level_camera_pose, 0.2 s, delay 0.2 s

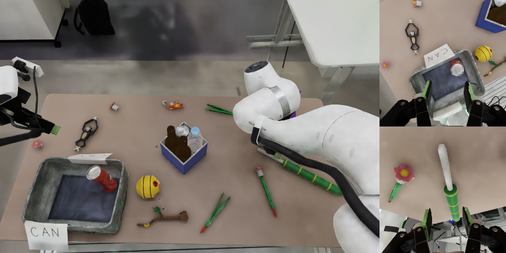R 322 862 421, 39 86 -34, 60 5 80, 54. L -365 603 362, 28 94 20, 86 -15 -49, 55. Camera 952, 0 86 51, 100 0 0
R581716355539586466560505580054 L409651340528594520586485451055

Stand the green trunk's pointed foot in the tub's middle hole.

R583718354541586471556502583054
